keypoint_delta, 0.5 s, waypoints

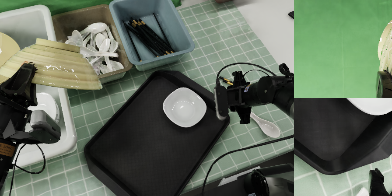R 246 673 330, -13 93 34, -12 -36 93, 27. L -219 394 251, 20 -6 98, 1 100 6, 4. Camera 749, 0 89 45, 100 0 0

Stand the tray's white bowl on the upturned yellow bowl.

R432509417516483563466462538 L500500500500495500500504500
